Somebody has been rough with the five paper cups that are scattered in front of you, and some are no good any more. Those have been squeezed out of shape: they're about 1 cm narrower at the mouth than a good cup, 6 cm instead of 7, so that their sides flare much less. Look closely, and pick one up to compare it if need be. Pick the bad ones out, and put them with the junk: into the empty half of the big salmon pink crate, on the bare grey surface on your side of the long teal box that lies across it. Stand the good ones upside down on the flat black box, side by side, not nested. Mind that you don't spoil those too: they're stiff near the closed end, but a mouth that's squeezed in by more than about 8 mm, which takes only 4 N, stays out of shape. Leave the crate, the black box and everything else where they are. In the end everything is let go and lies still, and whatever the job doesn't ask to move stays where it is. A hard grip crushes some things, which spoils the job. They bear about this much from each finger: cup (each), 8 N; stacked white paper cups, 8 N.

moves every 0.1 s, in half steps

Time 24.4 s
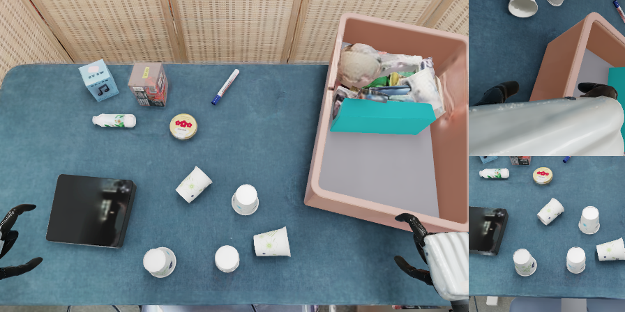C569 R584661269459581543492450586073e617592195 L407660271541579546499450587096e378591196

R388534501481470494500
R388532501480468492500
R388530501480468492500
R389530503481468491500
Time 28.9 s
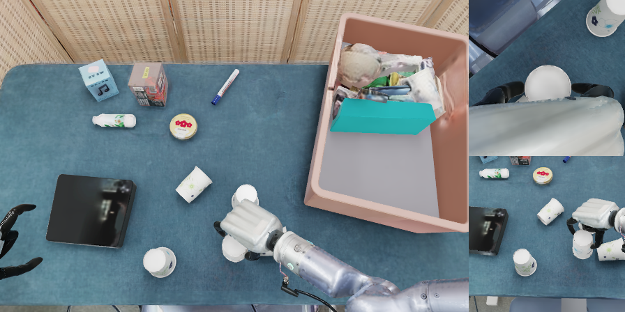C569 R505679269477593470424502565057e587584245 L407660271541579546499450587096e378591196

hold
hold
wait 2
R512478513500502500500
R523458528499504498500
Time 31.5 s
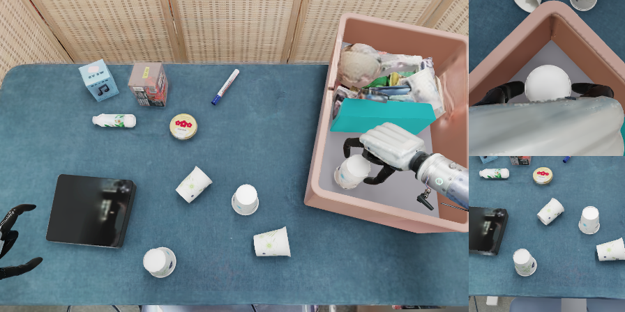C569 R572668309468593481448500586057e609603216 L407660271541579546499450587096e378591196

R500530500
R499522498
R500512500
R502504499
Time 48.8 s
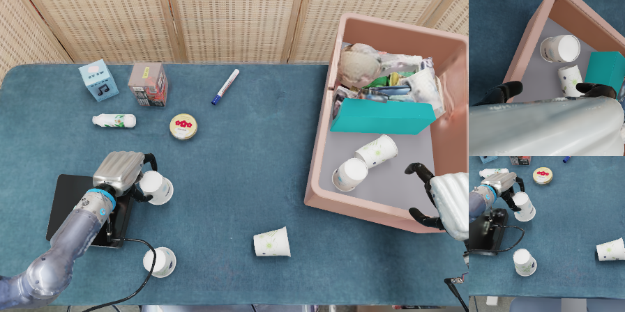C569 R589650290472589537483458589066e613573210 L452680303540592496507501600055e397592237

L352486502500480503500
L354484501501480502500
L350486504502480503500
L352486502501480504500
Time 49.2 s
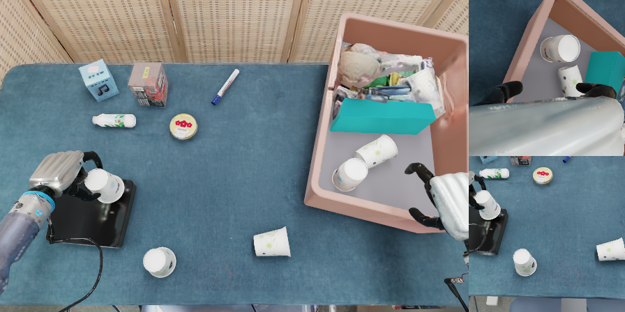C569 R589650290472589537483458589066e613573210 L423678303540592502492501600055e387586224

L364490499501482504500
L376494498501484504500
L416514499500488503500
L448528500500492503500
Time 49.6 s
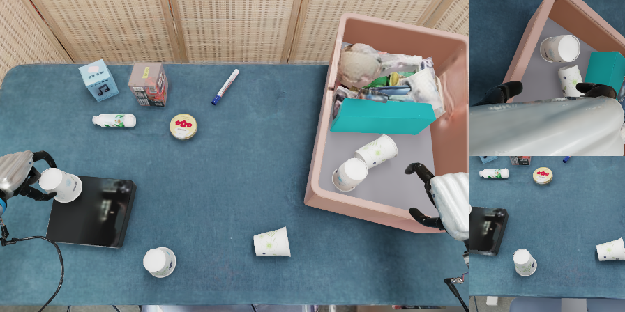C569 R589650290472589537483458589066e613573210 L400678303537593507482500598055e383585217

L486540498
L499544498
L504534499
L503524500
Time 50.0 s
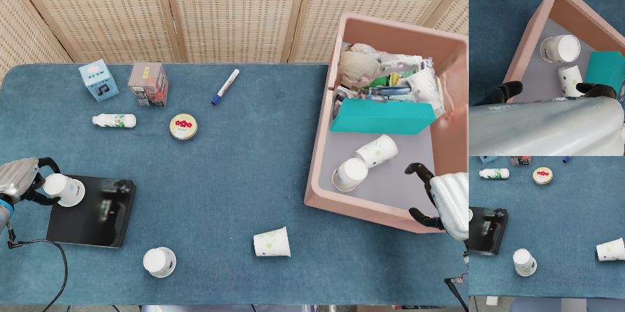C569 R589650290472589537483458589066e613573210 L399686303537593507481500598055e383592216

L500510503
L501504502
hold
hold
hold
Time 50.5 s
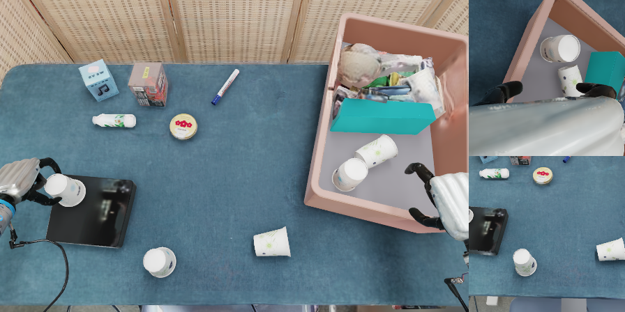C569 R589650290472589537483458589066e613573210 L399686303537593507481500598055e383593216

L501500502502500499524
L501498502502500499524
L500500500500500500510
hold
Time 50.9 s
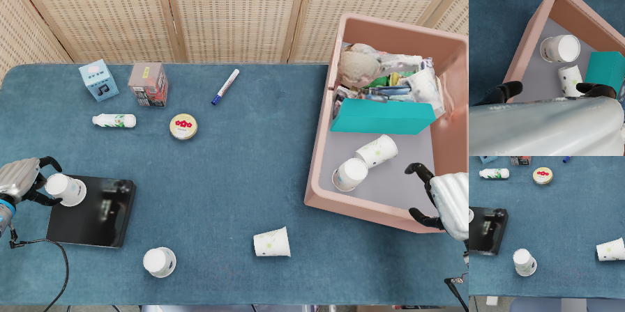C569 R589650290472589537483458589066e613573210 L400686303537593507481500598066e383593216

hold
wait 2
L494474499
L490450497
L494446495500502500500
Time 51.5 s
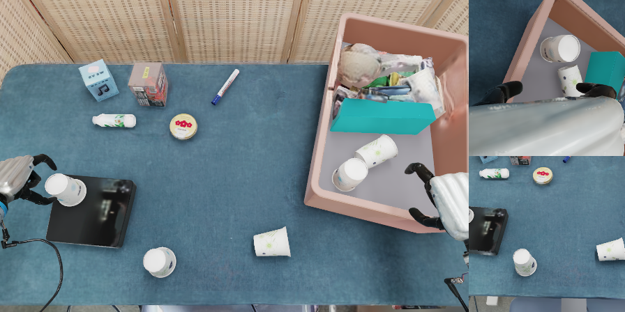C569 R589650290472589537483458589066e613573210 L399680303537593507482500598066e382588215

L506456488500504500500
L538478468500512500500
L562494453500518500500
L586508438500524500500
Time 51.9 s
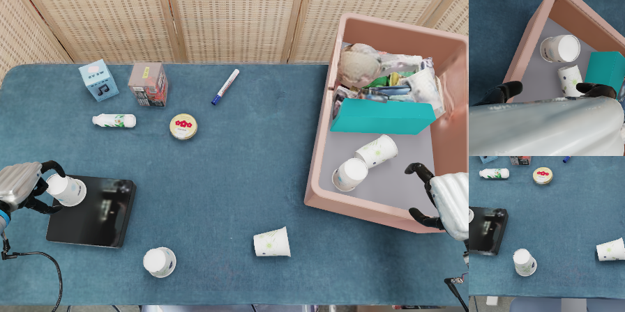C569 R589650290472589537483458589066e613573210 L407677297538592503490501599066e381583212

L594512433501526502500
L601516428500526500500
L604516428499526498500
L603516427499526498500
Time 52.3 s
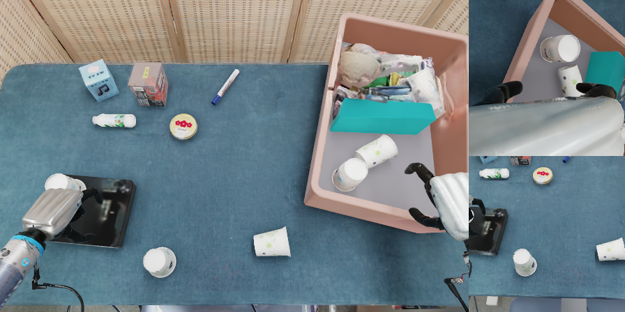C569 R589650290472589537483458589067e613573210 L429680280536593495512500599066e381587210

L603516427500526497500
L599518429500524497500
L596518434500522497500
L576520451499516496500
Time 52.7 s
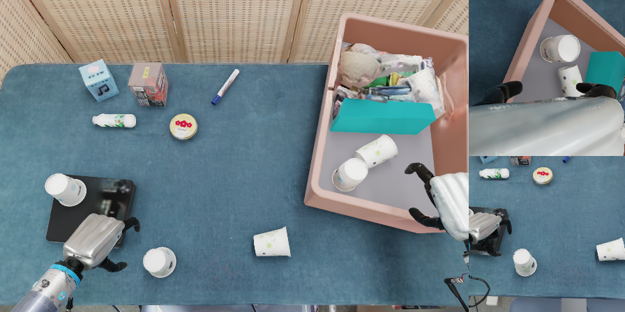C569 R589650290472589537483458589067e613573210 L448684266535593489529500596066e382595211

L556522468500512497500
L527514486
L509504496
hold
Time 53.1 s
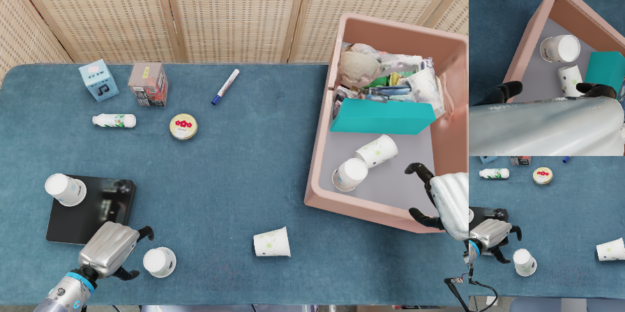C569 R589650290472589537483458589067e613573210 L454686263536593488533500595067e383600212

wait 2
L511520495
L520542490
L523544488
L520538493
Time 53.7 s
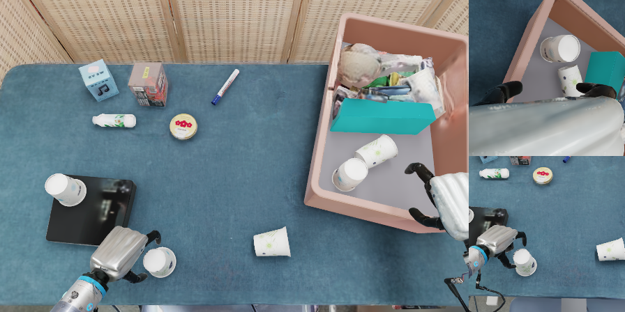C569 R589650290472589537483458589067e613573210 L457694262535593488533500595067e385607212

L515528497
L509520496
L504508499
hold
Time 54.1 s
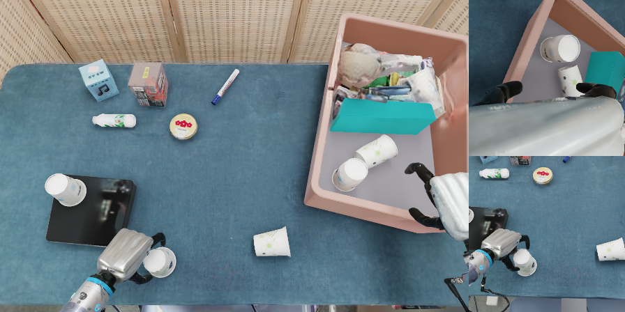C569 R589650290472589537483458589067e613573210 L458697261535593488533500594067e386611212

hold
hold
L502500499499500498477
L500500500499500498477
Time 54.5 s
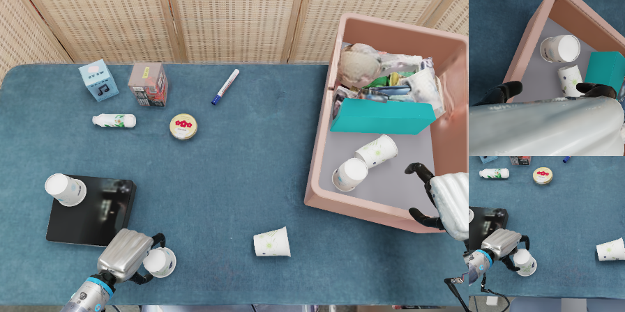C569 R589650290472589537483458589067e613573210 L458697261536592488533500595057e386611212

L500500500500500500492
hold
hold
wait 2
L500470500
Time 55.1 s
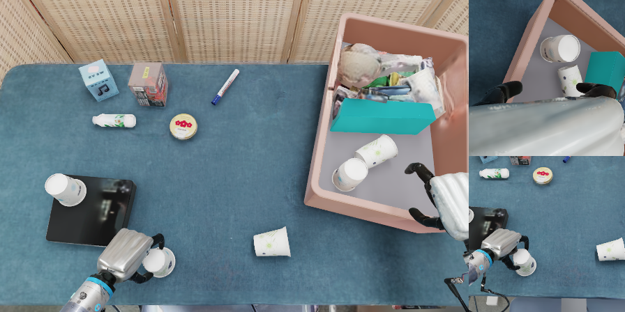C569 R589650290472589537483458589067e613573210 L458697261536593488533500595052e386611212

L500440500
L478438513501496502500
L456450521501492502500
L439466529501488502500
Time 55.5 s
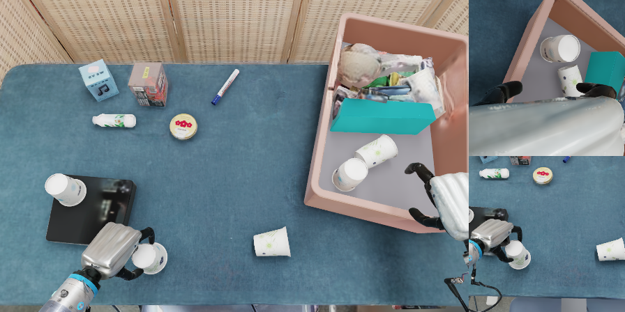C569 R589650290472589537483458589067e613573210 L454685264537592489529500596052e383600212

L434480528501488502500
L457492516500494503500
L482498506
hold
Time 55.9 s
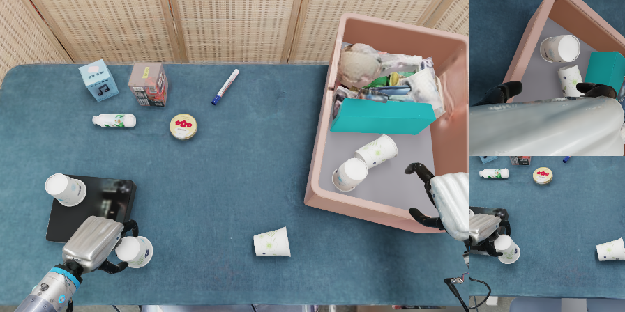C569 R589650290472589537483458589067e613573210 L447683266537592490526500597052e381594211

hold
hold
L477496512500494500500
L455490523500490500500
L418484536502484503500
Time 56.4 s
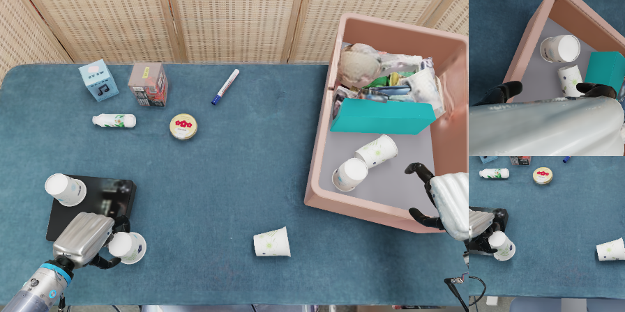C569 R589650290472589537483458589067e613573210 L441681270538592492520500598052e381590209

L398478546502480503500
L384478551501478504500
L384476551500478503500
L401486541500482503500
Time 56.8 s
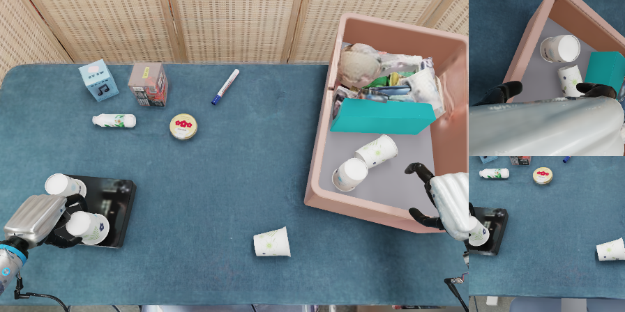C569 R589650290472589537483458589067e613573210 L421677279539592498505500600052e380582206

L418494534501486504500
L454518518498494501500
L476536507498498501500
L498544497
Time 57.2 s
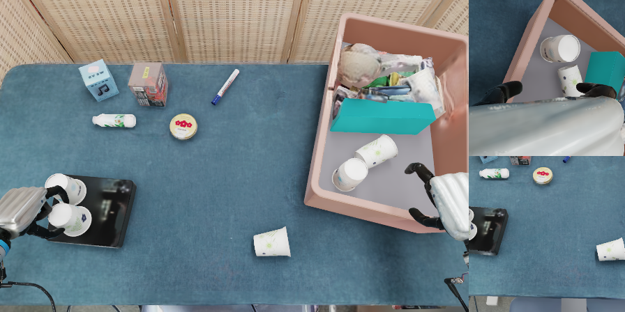C569 R589650290472589537483458589067e613573210 L409679284538593500499500600052e380583206

L502542496
L502532499
L502522499
L502512499
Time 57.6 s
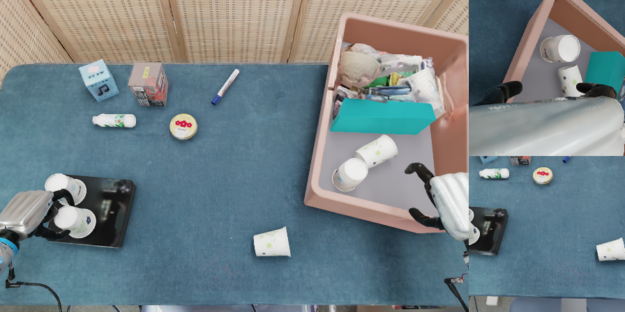C569 R589650290472589537483458589067e613573210 L410686284538593500499501600052e380589206

L502506499
hold
hold
hold
L499500498501500502527
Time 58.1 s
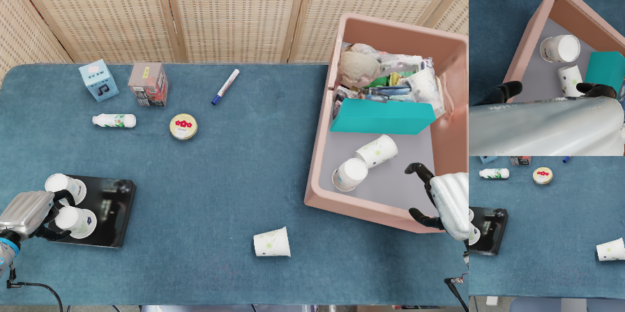C569 R589650290472589537483458589067e613573210 L410686284538593500499500600055e380589206

L499500498501500502527
L502500499500498500512
hold
hold
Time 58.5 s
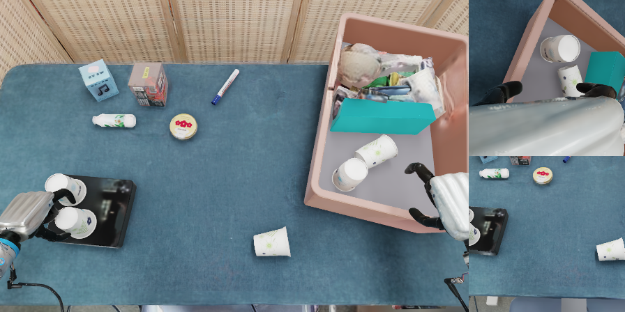C569 R589650290472589537483458589067e613573210 L410686284537593500498500600067e380589206

hold
hold
L494472499
L490446500
L501448502499500498500
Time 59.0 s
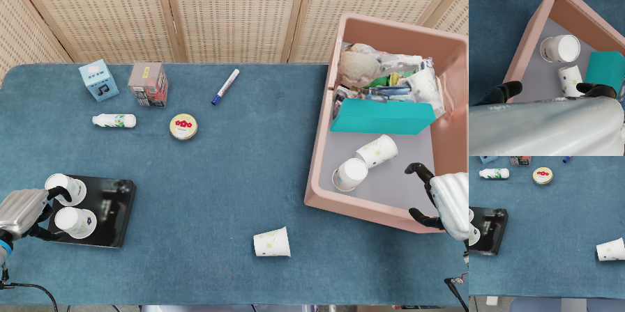C569 R589650290472589537483458589067e613573210 L410680283538592500499500600067e380584207

L522462499497500495500
L572486498490502490500
L605502499488500487500
L634512495484500482500
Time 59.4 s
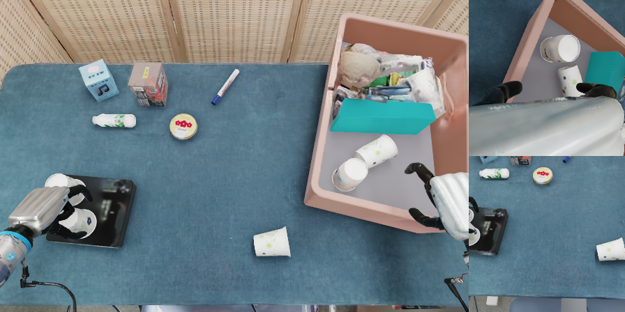C569 R589650290472589537483458589067e613573210 L426678283545589493500507600067e383580215

L640518493484498482500
L645520493484498484500
L645522490484498484500
L648520488485496486500
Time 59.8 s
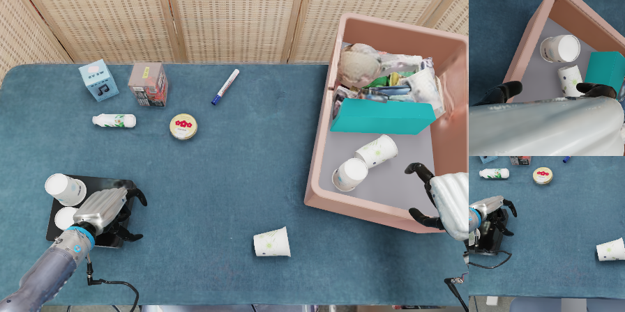C569 R589650290472589537483458589067e613573210 L456682281555582485499518598067e394588233

L648522483486496488500
L651520481486498488500
L649522482487496489500
L645522480491494491500
